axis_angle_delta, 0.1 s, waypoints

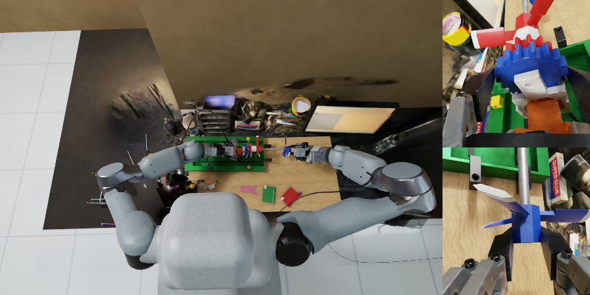R 404 -377 272, 38 48 -79, 91 -4 41, 26. L 411 -150 276, 14 -89 -44, -93 3 -36, 67. Camera 60 -28 1460, 29 0 -96, -3 -100 -1

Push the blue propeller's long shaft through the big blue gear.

right position: -0.1 0.0 0.0; rotation: 0.25 0.18 -0.95 0.1; gripper: 1.2
left position: 0.1 0.0 0.1; rotation: 0.98 -0.18 -0.05 0.4; gripper: 6.4
